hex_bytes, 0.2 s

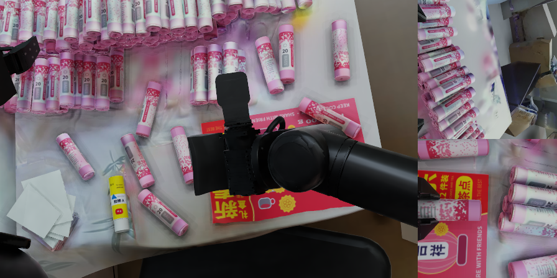R -170 801 167, -23 94 23, 97 21 14, 20. L -508 593 355, 27 58 77, 95 0 -33, 105. Camera 852, -26 94 23, 96 27 0

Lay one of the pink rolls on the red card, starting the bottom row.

7E981886C800800800DCC800800800800800800000
